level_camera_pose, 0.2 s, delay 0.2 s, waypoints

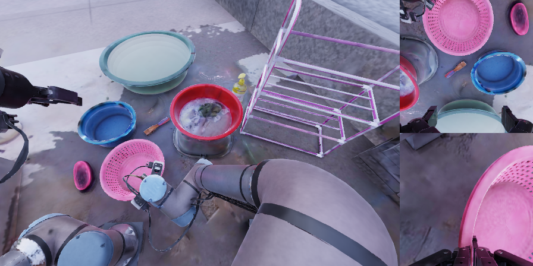R -222 756 155, -28 93 23, -73 -36 58, 5. L -379 327 291, 1 86 50, -100 1 0, 88. Camera 907, 1 86 51, 100 -1 0
R445689289472593523427464558005 L405582323501586550400501500088

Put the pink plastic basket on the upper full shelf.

R445687289472593523427464558000
